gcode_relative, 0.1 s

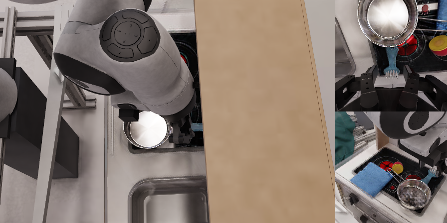R 412 -66 74, 26 -2 -96, 11 99 0, 48. Camera 362 -293 803, 1 32 -95, 100 -4 0

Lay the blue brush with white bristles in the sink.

G91 G1 X4.6 Y0.7 Z-10.1 A-0.1 B-0.8 C-0.3 S48.0
